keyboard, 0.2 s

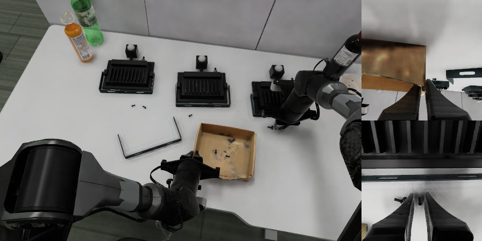R 305 689 338, 1 100 1, 100 -1 -6, 14. L 35 655 224, 18 68 71, -98 8 17, 6. Camera 705, 0 89 45, 100 0 0

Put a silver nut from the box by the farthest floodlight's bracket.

R> a6 r16 s2 z3 L> x3
